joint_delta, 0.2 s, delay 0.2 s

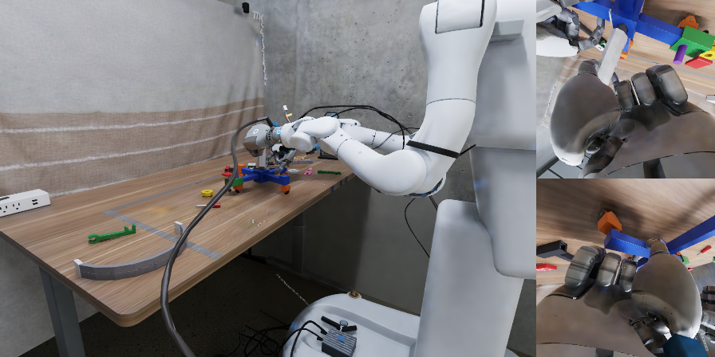R joints -59 -9 -15 -110 -60 -13 37, 547 -40 48, 10 44 -89, -98 21 0, 24, tips -48 -146 233, -46 -178 233, -20 -142 134, 1 -143 131, 21 -149 123. L joints 60 17 26 -121 39 34 -8, 563 13 151, 33 -64 -69, 90 43 3, 27, tips -65 147 218, -65 185 220, -32 149 122, -11 151 120, 9 157 112. Camera -16 916 329, 50 -82 -27, -85 -52 0

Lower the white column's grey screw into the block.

R500500500500500500500476t500500500i500501500 L501500499502499495503516i500500500
